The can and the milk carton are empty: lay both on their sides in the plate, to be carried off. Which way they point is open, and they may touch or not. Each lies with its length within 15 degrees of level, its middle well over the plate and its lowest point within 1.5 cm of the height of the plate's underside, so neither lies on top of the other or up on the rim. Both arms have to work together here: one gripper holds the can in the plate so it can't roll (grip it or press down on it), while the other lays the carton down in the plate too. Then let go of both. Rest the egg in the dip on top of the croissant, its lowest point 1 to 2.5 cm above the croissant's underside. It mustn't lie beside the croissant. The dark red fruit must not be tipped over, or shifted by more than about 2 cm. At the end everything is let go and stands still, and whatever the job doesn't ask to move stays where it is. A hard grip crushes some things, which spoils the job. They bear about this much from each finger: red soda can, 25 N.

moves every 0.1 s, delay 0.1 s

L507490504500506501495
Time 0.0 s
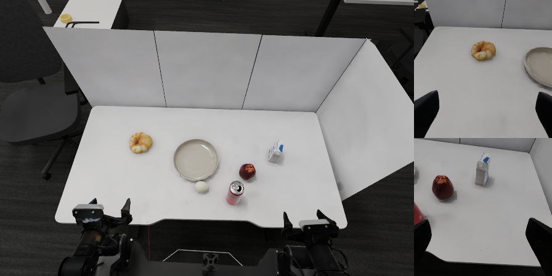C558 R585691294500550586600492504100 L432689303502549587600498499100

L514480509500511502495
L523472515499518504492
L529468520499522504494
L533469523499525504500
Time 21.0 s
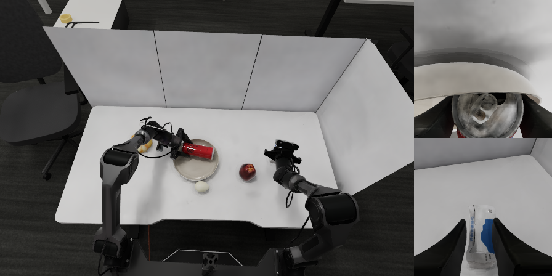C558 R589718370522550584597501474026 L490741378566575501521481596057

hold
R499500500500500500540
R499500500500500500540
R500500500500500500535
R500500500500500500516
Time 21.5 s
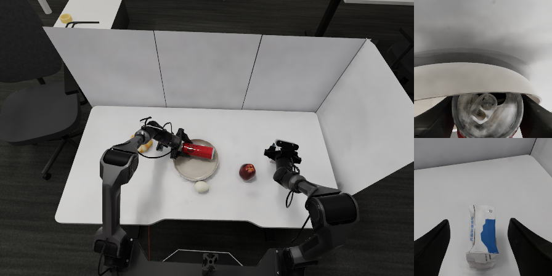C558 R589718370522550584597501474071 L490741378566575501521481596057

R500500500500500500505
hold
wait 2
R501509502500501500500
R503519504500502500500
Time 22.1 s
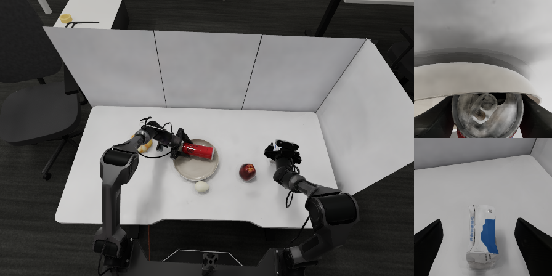C558 R589718370522550584597500474076 L490741378566575501521481596057

R503527504500503500500
R503530504
R502526503500502500500
R501522501
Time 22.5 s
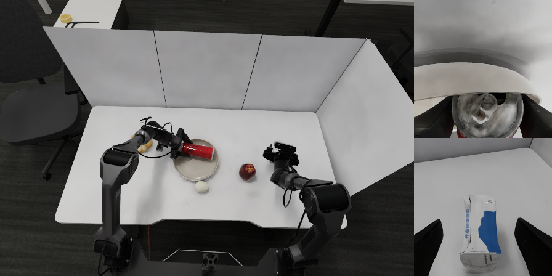C558 R591726372525550583596500471076 L490741378566575501521481596057

R500517500
R500513500500501501500
R499509499500501501495
R499506499500500500495
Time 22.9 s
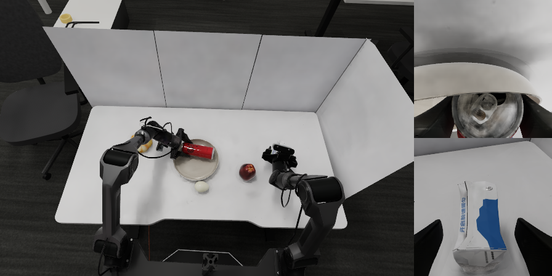C558 R591730372526550583595501470075 L490741378566575501521481596057

R499504499500500500492
R499504499500500500492
R499504499499499500492
R499504499499499500492
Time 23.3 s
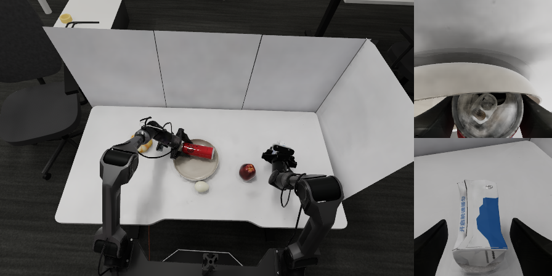C558 R591731372526549583595501469064 L490741378566575501521481596057

R499503498499499500492
R500503498499500500492
R500502499500500500492
R500501500500500500492
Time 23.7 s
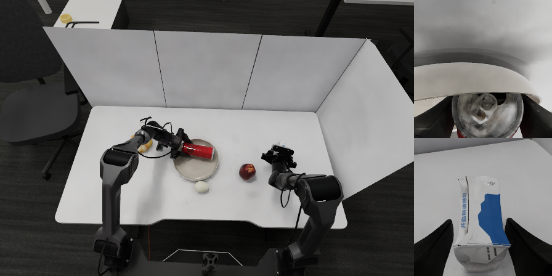C558 R591732372526550583595501470052 L490741378566575501521481596057

R500500500500500500492
R501499500500500500492
R500499500500500500492
R500499500500500500492
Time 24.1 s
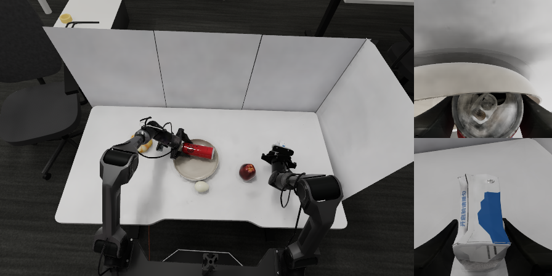C558 R591732372526550583595501470040 L490741378566575501521481596057

R500500500500500500492
R500500500500500500492
R500499500500500500492
R500500500500500500495
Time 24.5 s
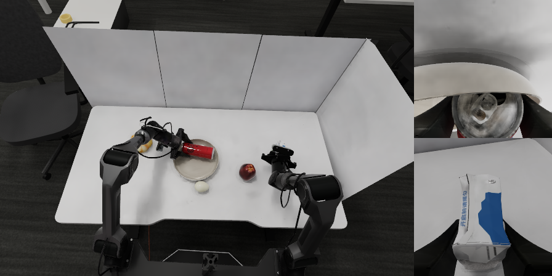C558 R591732372526550583595501470035 L490741378566575501521481596057

R500500500500500500506
R501494500
R501489499500501499500
R501479497
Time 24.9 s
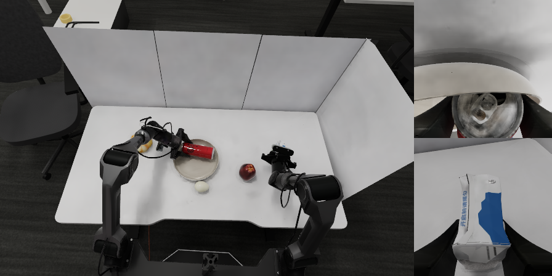C558 R590731372526550583595501470035 L490741378566575501521481596057

R501471496
R498464494
R496461493500499501500
R496473495
